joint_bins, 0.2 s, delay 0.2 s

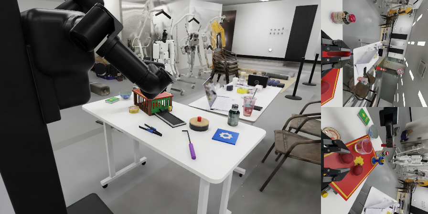R joints -41 -22 57 -99 -58 43 -23, 522 85 209, 63 55 -55, 66 -75 0, 38. L joints -54 63 -88 -97 84 -20 22, 611 270 251, 95 -21 -22, -17 -97 19, 13. Camera -326 -869 542, 66 66 -36, 70 -71 0

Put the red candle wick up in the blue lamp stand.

128 128 128 128 128 128 128 92 132 122 127 148 114 108 109 0
